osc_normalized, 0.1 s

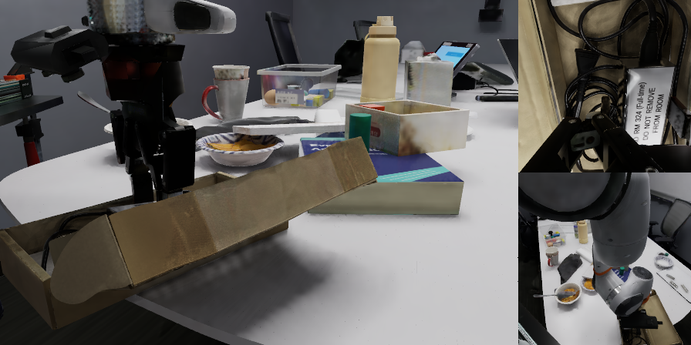R 416 -233 39, 1 0 -100, -58 82 -1, 58. Camera 505 -665 210, 4 95 -30, 100 -4 0

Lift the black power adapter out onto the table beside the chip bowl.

[0.001, 0.000, 0.003, 0.000, 0.000, 0.000, -0.30]
